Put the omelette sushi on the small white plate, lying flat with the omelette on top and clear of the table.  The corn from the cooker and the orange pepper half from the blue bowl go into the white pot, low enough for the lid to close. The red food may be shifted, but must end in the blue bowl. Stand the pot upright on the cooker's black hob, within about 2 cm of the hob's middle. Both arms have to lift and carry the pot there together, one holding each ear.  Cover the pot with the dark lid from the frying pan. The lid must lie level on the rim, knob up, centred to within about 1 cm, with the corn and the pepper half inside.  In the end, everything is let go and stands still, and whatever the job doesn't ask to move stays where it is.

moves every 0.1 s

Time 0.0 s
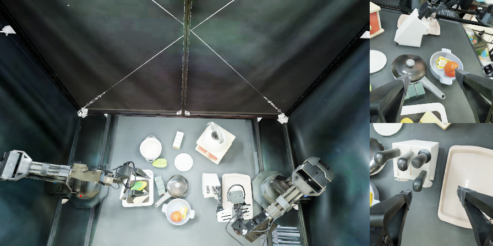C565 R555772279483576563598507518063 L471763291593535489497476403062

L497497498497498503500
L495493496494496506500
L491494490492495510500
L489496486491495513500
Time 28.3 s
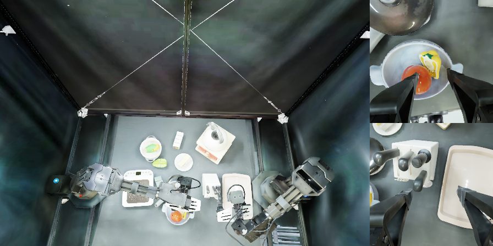C565 R555772279483576563598507518063 L509791271505600499599495487039

L501503499
hold
L500498500
L500497500
L500497500
L500497500
L500497500
L500497500
L500497499
L501497500
L501497500
L501497500
L501497500
L501497500
L501498500
L497502499
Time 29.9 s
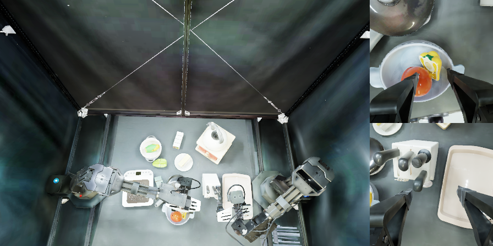C565 R555772279483576563598507518063 L509792271505600499599495487039

L494506498499499498500
L495510498
L497513499
L501512499
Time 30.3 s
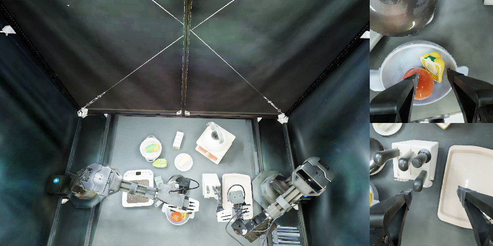C565 R555772279483576563598507518063 L509794270508600498599492487039

L504513499
L502517500
L502521500
L499525499
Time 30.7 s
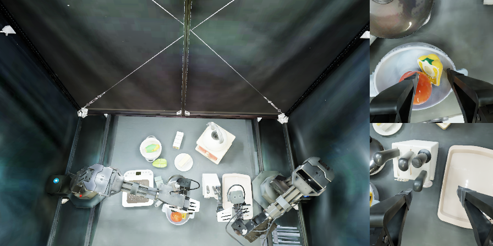C565 R555772279483576563598507518063 L510797270509600498599491487039

L496528500
L496524501
L497519501501500503500
L497515501501500503500
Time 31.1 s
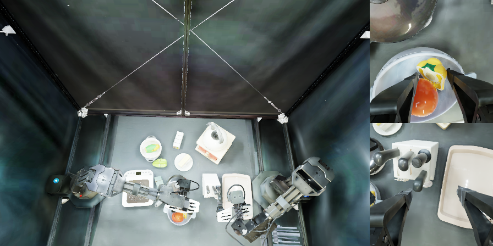C565 R555772279483576563598507518063 L510801270509600498599491487039

L497512501
L497511501
L497510501
L497510501500500502462
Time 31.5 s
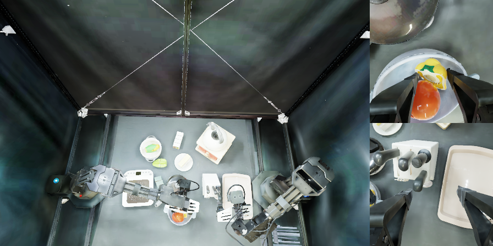C565 R555772279483576563598507518063 L509802270508600498599492487033

L498508500500500502462
L498507500500500502474
L498507502500499502479
L498507502500499501480
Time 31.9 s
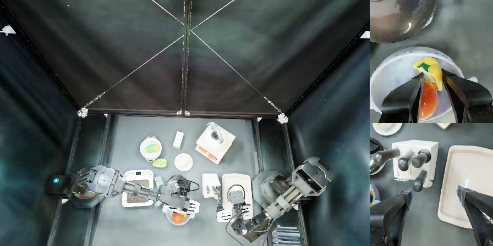C565 R555772279483576563598507518063 L510802270508600498599492487021

L498507502500500501480
L497508503500500502480
L497506503
L498503503
L498502503
L499500503
L499497503
L500495504
L501489505
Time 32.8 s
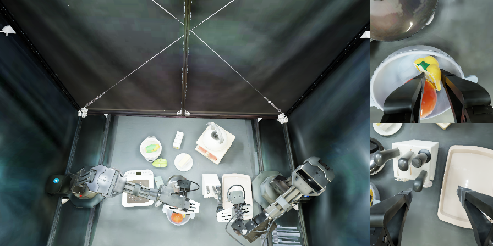C565 R555772279483576563598507518063 L509801270507600498599493487018

L502482507500500500483
L502485506500500500484
L504487506500499498485
L505488505500499497485
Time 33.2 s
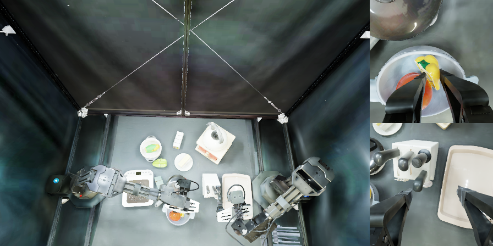C565 R555772279483576563598507518063 L508800270504600499599496486016

L505489504500499497485
L505489504
L505489503
L504491503
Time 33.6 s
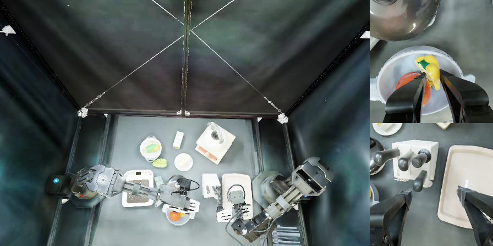C565 R555772279483576563598507518063 L509798271506600499599494487015

L503494503
L502497502
hold
hold
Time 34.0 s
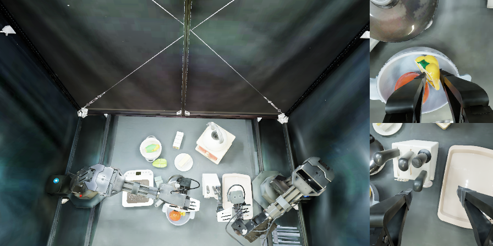C565 R555772279483576563598507518063 L509797271507600499599493487015

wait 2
L500486499
L500471499
L491463514498507500490
L482465529497513499490
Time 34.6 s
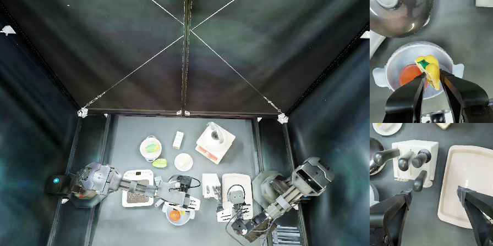C565 R555772279483576563598507518063 L508787273508600497598492481015

L478478539496515499490
L476492541497514500490
L476500537497514500490
L475502534496515500490
